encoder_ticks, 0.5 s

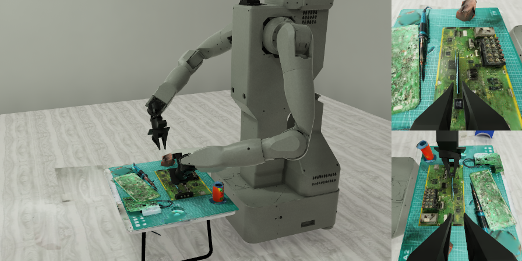R joints -37 -56 72 96 -24 -12 44, 471 -129 146, -1 66 -75, 100 0 -1, 24. L joints 7 28 -36 -85 -12 9 59, 447 43 44, 0 -70 -71, -100 -1 0, 17. Camera 934 1717 926, -31 -89 -34, -95 33 0
1624,1412,2869,3141,1780,1908,2544,24,2132,2363,1635,1086,1914,2152,2715,17

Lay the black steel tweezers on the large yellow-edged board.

1624,1412,2869,3141,1780,1908,2544,25,2123,2416,1671,982,1942,2219,2757,18
